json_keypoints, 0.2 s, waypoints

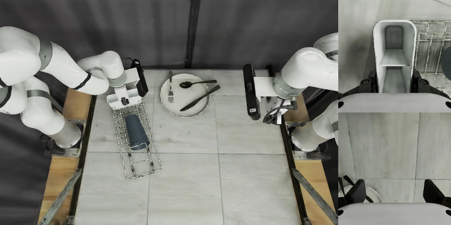R 20 -264 287, 4 -4 -100, -100 0 -4, 89. L 171 290 70, 0 0 -100, -95 -30 0, 44. Camera -310 73 984, 41 0 -91, 1 -100 0
{"right": {"points": [15.5, -258.3, 406.4, 74.5, -263.8, 288.7, -34.2, -263.6, 284.5]}, "left": {"points": [171.8, 289.9, 189.9, 140.6, 280.3, 70.0, 202.0, 299.9, 69.8]}}

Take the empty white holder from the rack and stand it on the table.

{"left": {"points": [169.5, 291.3, 223.7, 160.6, 287.2, 103.7, 179.6, 293.2, 103.7]}}
